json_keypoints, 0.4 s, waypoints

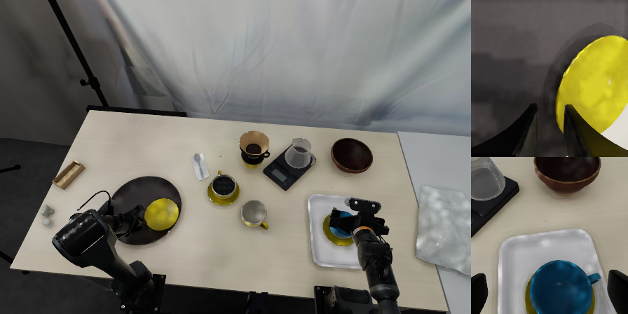R 238 -330 191, 73 -8 -68, -11 -99 0, 99. L 204 367 42, 35 -39 -85, 58 -63 52, 21. Camera -137 15 1023, 56 3 -83, 8 -100 2
{"right": {"points": [149.9, -320.6, 272.3, 244.2, -271.3, 191.1, 231.1, -389.3, 191.0]}, "left": {"points": [161.1, 412.9, 144.1, 215.5, 353.7, 52.7, 191.8, 379.3, 31.2]}}

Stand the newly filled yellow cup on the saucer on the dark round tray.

{"right": {"points": [149.9, -320.9, 272.3, 244.1, -270.8, 191.1, 231.1, -389.9, 190.8]}, "left": {"points": [198.7, 361.7, 175.2, 232.5, 291.3, 81.9, 224.4, 325.3, 62.0]}}
